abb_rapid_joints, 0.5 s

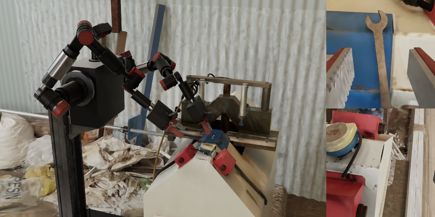R joints 52 100 -56 -102 66 28 121, 508 -192 190, 77 14 -62, 18 -98 0, 70. L joints -24 119 38 -39 -113 67 -69, 585 5 128, 51 6 -86, 10 -99 -1, 34. Camera 946 -1614 836, -32 88 -34, 94 34 0
T_ROB_R: MoveAbsJ [52.1,100.3,-56.3,-101.8,65.6,28.3,121.1], vmax, fine, tool0;
T_ROB_R: g_MoveTo 70.0;
T_ROB_L: MoveAbsJ [-24.0,118.6,37.7,-39.4,-112.8,67.0,-69.5], vmax, fine, tool0;
T_ROB_L: g_MoveTo 34.4;

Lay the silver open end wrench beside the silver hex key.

T_ROB_L: MoveAbsJ [-22.6,118.6,38.0,-38.9,-112.8,66.1,-69.3], vmax, fine, tool0;
T_ROB_L: g_MoveTo 34.6;
